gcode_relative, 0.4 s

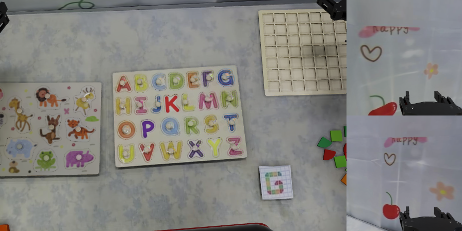R 516 -336 221, 93 24 -28, 26 -97 4, 64. L 519 333 234, 94 -24 -25, -25 -97 -1, 64. Camera 158 11 867, 20 -2 -98, -8 -100 0

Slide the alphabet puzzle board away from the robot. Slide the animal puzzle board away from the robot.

T1 G91 G1 X-39.5 Y11.8 Z1.7 A-0.6 B10.0 C-0.7 S64.2
T2 G91 G1 X-40.5 Y-11.5 Z-0.4 A0.9 B10.4 C0.9 S64.2
